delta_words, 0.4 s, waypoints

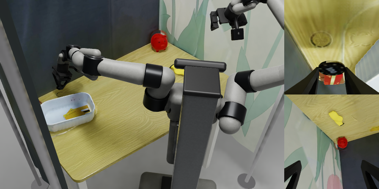R 332 591 1069, -11 87 49, -98 -1 -20, 89. L -420 954 1123, -27 94 -19, 58 1 -81, 38. Base. Camera 1031, 0 67 74, 100 0 0

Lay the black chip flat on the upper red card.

R tipaway 0 L left 17 up 2 near 28 tipnear 1 close 10 B500500499
